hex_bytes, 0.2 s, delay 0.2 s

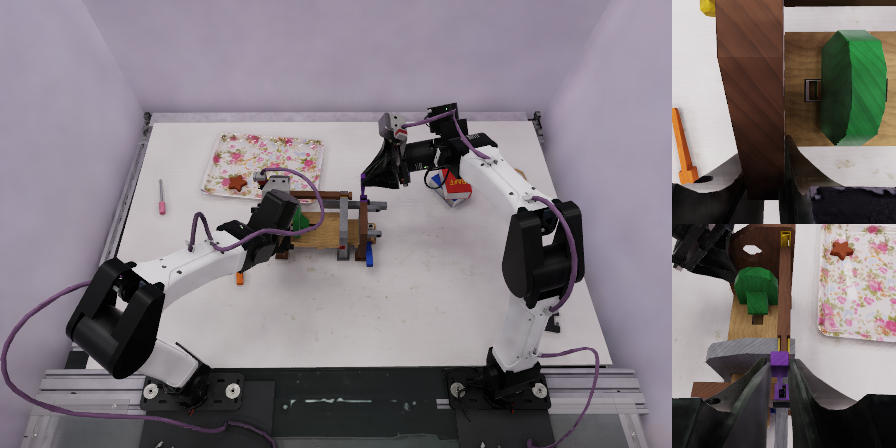R 67 744 578, -96 28 0, 0 1 100, 11. L -125 867 509, 2 70 71, 100 0 -2, 14. Camera 952, 0 85 53, 100 0 0

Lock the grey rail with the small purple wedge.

8068017F8800800800FFF7FD8057FE800800800FFF
